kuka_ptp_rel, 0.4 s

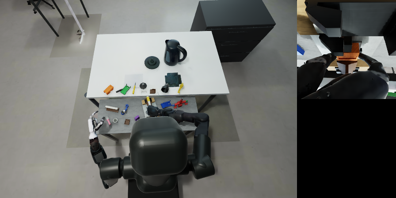R joints -52 -29 83 8 -78 -6 -5, 432 13 -47, 61 12 -78, -21 98 -1, 38, tips 0 95 168, -4 155 182, -10 98 117, -31 99 119, -48 100 120. L joints 11 18 29 -18 -10 -6 -10, 331 376 161, 71 -70 1, 64 65 42, 51, tips -8 103 160, -6 176 167, 8 110 110, 33 113 109, 41 114 111. Camera 40 24 1092, 40 1 -92, -2 -100 -2

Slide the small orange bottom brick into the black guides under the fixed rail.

R: PTP_REL {A1 -0.75, A2 0.18, A3 0.43, A4 1.20, A5 0.24, A6 -1.17, A7 -2.13}
R: GRIP(0.0)
L: GRIP(49.4)
